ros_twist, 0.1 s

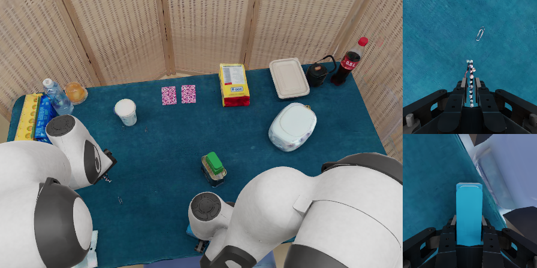R 189 -10 29, -3 -1 -100, -89 45 2, 29. L 403 322 89, 0 -1 -100, -73 68 -1, 11. Camera 10 15 1072, 46 -3 -89, -8 -100 -1

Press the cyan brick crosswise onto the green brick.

right_twist: {linear: {x: 0.018, y: -0.014, z: 0.264}, angular: {x: 0.01, y: -0.02, z: -0.05}}
right_gripper: {position: 0.000}
left_twist: {linear: {x: 0.000, y: 0.000, z: 0.000}, angular: {x: 0.00, y: 0.00, z: 0.00}}
left_gripper: {position: 0.000}
